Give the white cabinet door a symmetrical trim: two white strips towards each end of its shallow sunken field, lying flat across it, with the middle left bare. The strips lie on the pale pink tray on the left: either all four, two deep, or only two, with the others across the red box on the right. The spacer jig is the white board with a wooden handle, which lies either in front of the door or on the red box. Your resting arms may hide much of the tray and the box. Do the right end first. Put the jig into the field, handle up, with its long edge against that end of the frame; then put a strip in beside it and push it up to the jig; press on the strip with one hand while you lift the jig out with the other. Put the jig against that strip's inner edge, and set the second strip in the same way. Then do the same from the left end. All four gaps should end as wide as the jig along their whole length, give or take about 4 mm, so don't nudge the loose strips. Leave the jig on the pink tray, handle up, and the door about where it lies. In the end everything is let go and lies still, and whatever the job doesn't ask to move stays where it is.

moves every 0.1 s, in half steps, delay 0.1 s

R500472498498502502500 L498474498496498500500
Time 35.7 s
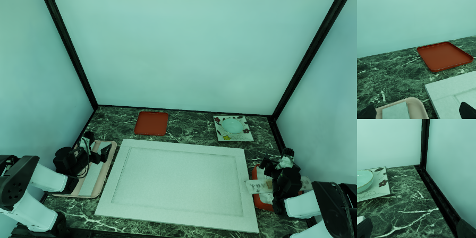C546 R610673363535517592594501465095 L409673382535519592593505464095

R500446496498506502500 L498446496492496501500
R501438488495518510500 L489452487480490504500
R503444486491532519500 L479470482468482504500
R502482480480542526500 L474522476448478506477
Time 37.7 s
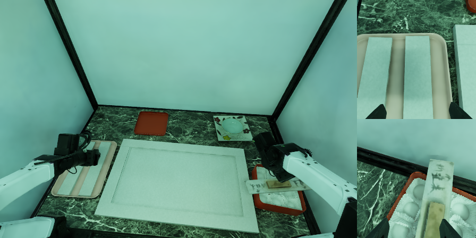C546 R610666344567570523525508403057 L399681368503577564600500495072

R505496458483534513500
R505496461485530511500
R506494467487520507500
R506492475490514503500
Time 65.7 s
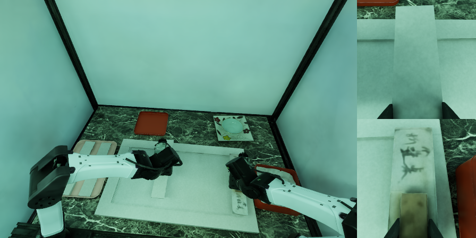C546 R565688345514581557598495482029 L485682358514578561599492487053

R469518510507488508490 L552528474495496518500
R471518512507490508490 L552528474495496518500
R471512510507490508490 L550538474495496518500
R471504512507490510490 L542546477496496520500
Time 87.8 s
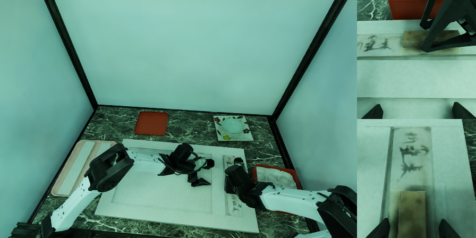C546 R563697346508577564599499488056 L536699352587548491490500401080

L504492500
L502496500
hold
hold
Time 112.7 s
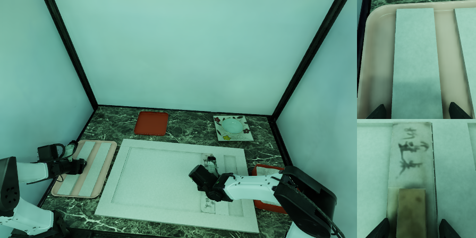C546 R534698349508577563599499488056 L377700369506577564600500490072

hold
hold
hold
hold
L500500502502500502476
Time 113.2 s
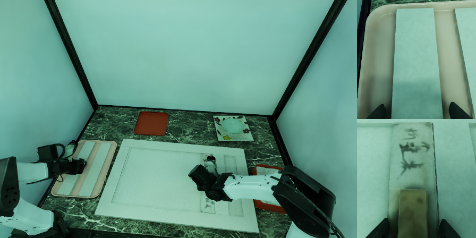C546 R534698349508577563599499488056 L377700369506577564600500490072

L500500502502500502476
L500500502500500502485
L500500500500500500495
L500500502500500500495
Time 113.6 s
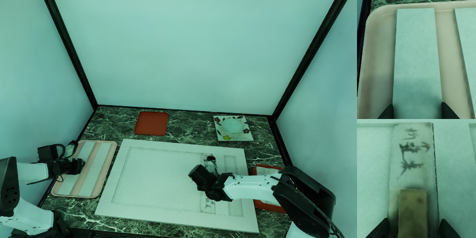C546 R534698349508577563599499488056 L377700369506577564600500490053

L500500502500500500495
L500500502500500500505
hold
L500498502
L500496502502500502500
L500494502
L498492502
L498492502
L498492502
L498492502
L498492502
L498492502
L500492502
L498492502
L498492502
L498494502
L498496502
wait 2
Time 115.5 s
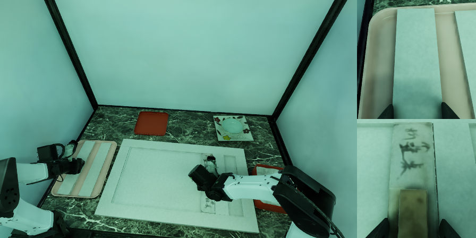C546 R534698349508577563599499488056 L376699369505576564600501491053

hold
L498492504502500500500
L498486504504500502500
L497476508508500503500
L497468512512500503500
L497464512512500503500
L497462512514500505500
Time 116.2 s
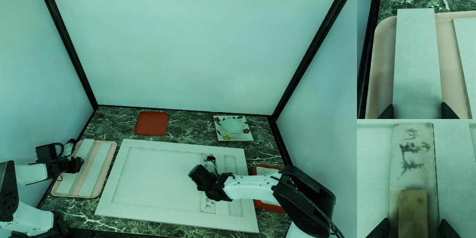C546 R534698349508577563599499488056 L376696370504574567600503491053

L505442508510500503500
L512422503
L540432497500498500500
L568448497498500498500
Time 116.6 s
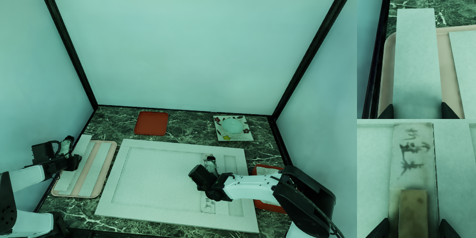C546 R534698349508577563599499488056 L376687370502570571599506491053

L587478489492498495500
L557502486487494493500
L551506486490488495500
L553506488492488497500
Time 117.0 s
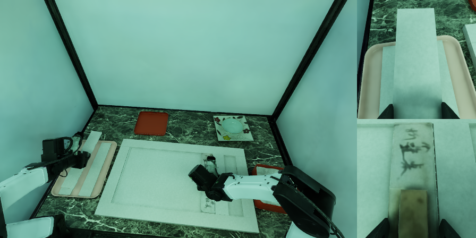C546 R534698349508577563599499488056 L390682369506571570599505486053

L573502488494490496500
L558500492498492496500
L549502490496486496500
L551502490496484498500
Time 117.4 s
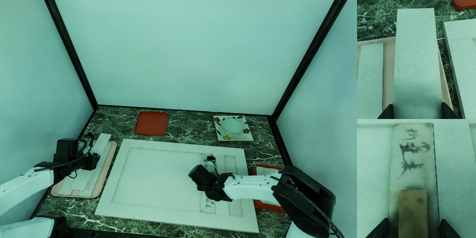C546 R534698349508577563599499488056 L401683367508573568599504484053

L567502489496486498500
L554500494498488498500
L548498500498484498500
L552496504498484498500
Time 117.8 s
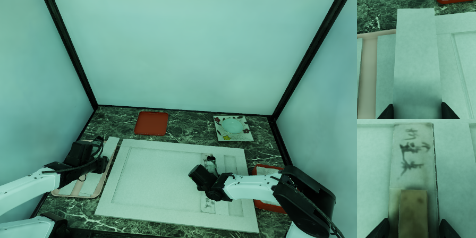C546 R534698349508577563599499488056 L412684363508575566599503484053

L572494502498486498500
L558492504500488498500
L552494504500486498500
L554496502500484500500
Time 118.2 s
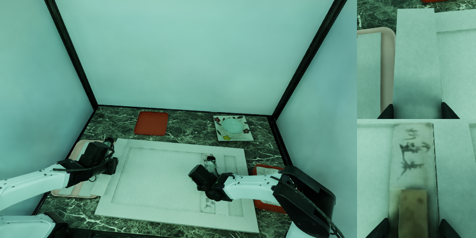C546 R534698349508577563599499488056 L423684362509576564599502484053

L572498500500486500500
L560496499500488500500
L554496502500486500500
L554496502500484500500
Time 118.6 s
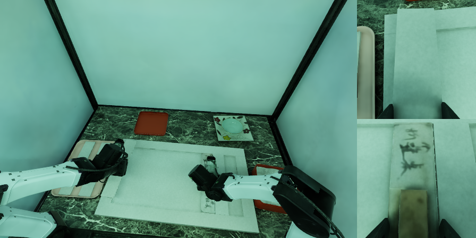C546 R534698349508577563599499488056 L435684360509577563599502484053

L572498500500486500500
L558500498500490500500
L554500498500488500500
L556500498500486502500
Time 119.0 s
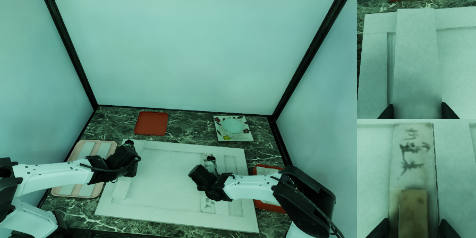C546 R534698349508577563599499488056 L446684358510578562599500485053

L576500496500488502500
L560502497500490502500
L554502496500490504500
L554504498500488504500
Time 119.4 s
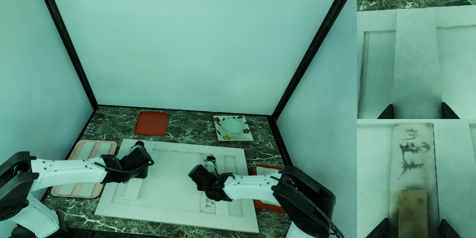C546 R534698349508577563599499488056 L457684357510579560599499485053

L572504496500490504500
L558506494500492504500
L554514494498490504500
L548520496500490506500
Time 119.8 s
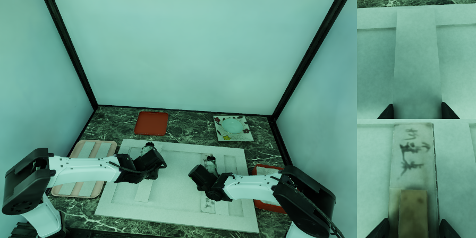C546 R534698349508577563599499488056 L468685355511580559599497486053

L556524498500490506500
L544522495500492506500
L520528498502492506500
L502532506504492506500
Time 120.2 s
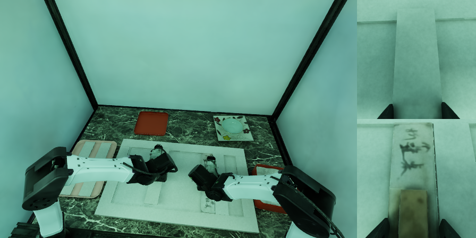C546 R534698349508577563599499488056 L477688354510581557599497487053

L497536508504492506500
L499538508506494506500
L496536506506494506500
L494532504506494506500
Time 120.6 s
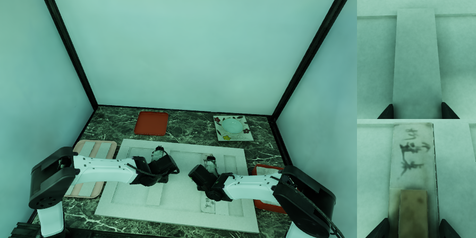C546 R534698349508577563599499488056 L478691354509582557599497488053

L492532503504494506500
L490532503504494506500
L488534503505494508500
L488536501505496508500
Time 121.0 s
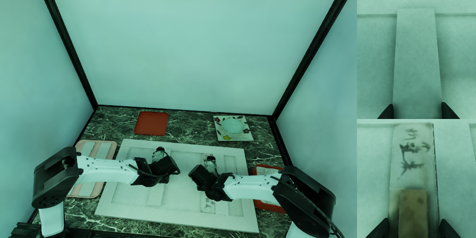C546 R534698349508577563599499488056 L479692354510581557599496488053

L486536501505496508500
L486532501505496508500
L488526503505496508500
L490522503505496508500
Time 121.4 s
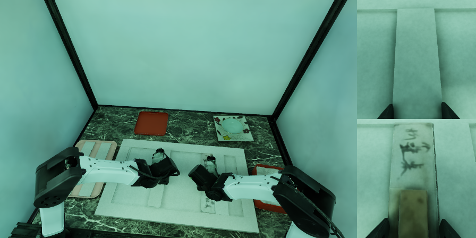C546 R534698349508577563599499488056 L479695354510581557599496488053

L488520503505496508500
L488520503505496508500
L488520503505496508500
L488518501505496508500
